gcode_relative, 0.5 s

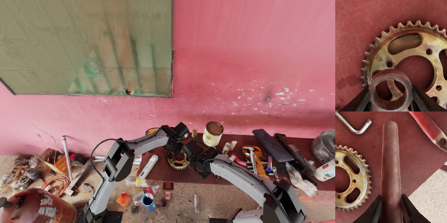R 238 -167 113, 33 -11 -94, -73 -66 -18, 21. L 358 -31 63, 24 -10 -97, -39 -92 0, 44. Camera -99 -27 870, 69 5 -72, 6 -100 -1

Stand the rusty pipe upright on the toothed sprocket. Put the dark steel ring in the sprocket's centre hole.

T1 G91 G1 X-5.0 Y-2.3 Z8.9 A4.8 B6.6 C-1.0 S8.2
T2 G91 G1 X-4.8 Y-18.3 Z-15.3 A0.6 B0.2 C-3.1 S29.9
